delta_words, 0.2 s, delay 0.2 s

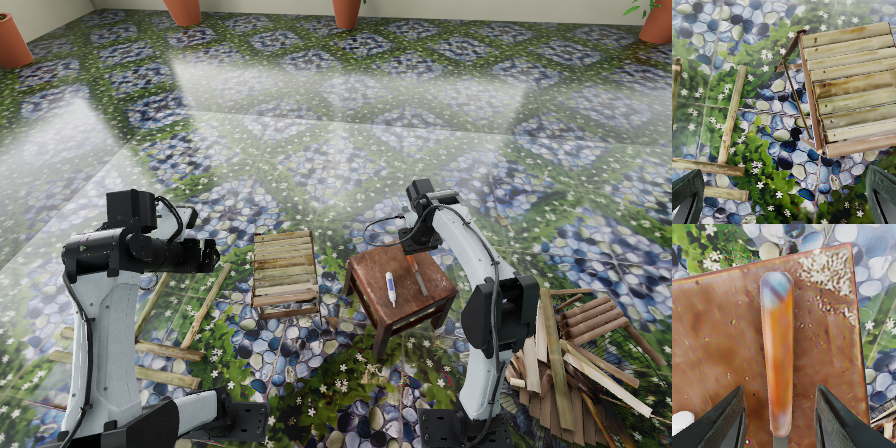R 203 704 455, -4 99 16, 98 0 22, 41. L -326 538 337, 2 87 50, 100 -1 -3, 98. Camera 1002, -2 79 62, 100 2 0

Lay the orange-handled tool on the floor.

R left 2 down 3 near 1 tipaway 0 close 1
